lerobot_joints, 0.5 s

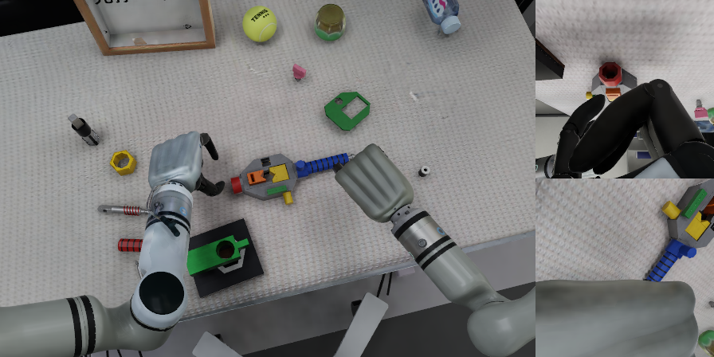R joints 32 -101 1 -101 -63 78 -84, 355 -144 47, 22 6 -97, 80 56 22, 22, tips -16 97 108, -32 118 133, -29 87 77, -41 86 60, -60 81 54. L joints -51 -98 -22 -98 18 65 47, 423 85 59, -1 -70 -71, 100 -1 0, 41, tips 19 91 117, 42 124 140, 36 84 80, 49 85 63, 64 81 53. Camera 154 62 770, 31 -8 -95, -22 -98 0
{"right_j1.pos": 32.1, "right_j2.pos": -101.0, "right_j3.pos": 0.9, "right_j4.pos": -100.5, "right_j5.pos": -63.3, "right_j6.pos": 78.3, "right_j7.pos": -83.7, "right_grip.pos": 21, "right_thumb_x.pos": -15.7, "right_thumb_y.pos": 97.4, "right_thumb_z.pos": 108.4, "right_index_x.pos": -32.1, "right_index_y.pos": 117.6, "right_index_z.pos": 133.0, "right_middle_x.pos": -28.7, "right_middle_y.pos": 87.0, "right_middle_z.pos": 77.5, "right_ring_x.pos": -40.9, "right_ring_y.pos": 86.0, "right_ring_z.pos": 60.1, "right_little_x.pos": -59.8, "right_little_y.pos": 80.6, "right_little_z.pos": 54.3, "left_j1.pos": -50.6, "left_j2.pos": -97.9, "left_j3.pos": -22.1, "left_j4.pos": -98.2, "left_j5.pos": 18.1, "left_j6.pos": 65.0, "left_j7.pos": 47.3, "left_grip.pos": 40, "left_thumb_x.pos": 18.5, "left_thumb_y.pos": 90.9, "left_thumb_z.pos": 116.8, "left_index_x.pos": 42.2, "left_index_y.pos": 123.7, "left_index_z.pos": 139.9, "left_middle_x.pos": 35.5, "left_middle_y.pos": 84.2, "left_middle_z.pos": 80.4, "left_ring_x.pos": 48.6, "left_ring_y.pos": 85.4, "left_ring_z.pos": 63.4, "left_little_x.pos": 64.1, "left_little_y.pos": 81.1, "left_little_z.pos": 53.1}

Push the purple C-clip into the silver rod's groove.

{"right_j1.pos": 32.9, "right_j2.pos": -95.1, "right_j3.pos": 11.0, "right_j4.pos": -102.5, "right_j5.pos": -52.4, "right_j6.pos": 69.2, "right_j7.pos": -67.4, "right_grip.pos": 0, "right_thumb_x.pos": -15.7, "right_thumb_y.pos": 97.4, "right_thumb_z.pos": 108.5, "right_index_x.pos": -32.1, "right_index_y.pos": 117.6, "right_index_z.pos": 133.0, "right_middle_x.pos": -28.7, "right_middle_y.pos": 87.0, "right_middle_z.pos": 77.5, "right_ring_x.pos": -40.9, "right_ring_y.pos": 86.0, "right_ring_z.pos": 60.1, "right_little_x.pos": -59.8, "right_little_y.pos": 80.6, "right_little_z.pos": 54.3, "left_j1.pos": -50.5, "left_j2.pos": -97.9, "left_j3.pos": -22.1, "left_j4.pos": -98.2, "left_j5.pos": 18.1, "left_j6.pos": 65.0, "left_j7.pos": 47.3, "left_grip.pos": 47, "left_thumb_x.pos": 18.2, "left_thumb_y.pos": 91.4, "left_thumb_z.pos": 116.1, "left_index_x.pos": 42.2, "left_index_y.pos": 123.7, "left_index_z.pos": 139.8, "left_middle_x.pos": 35.5, "left_middle_y.pos": 84.2, "left_middle_z.pos": 80.4, "left_ring_x.pos": 48.6, "left_ring_y.pos": 85.4, "left_ring_z.pos": 63.4, "left_little_x.pos": 64.2, "left_little_y.pos": 81.1, "left_little_z.pos": 53.2}
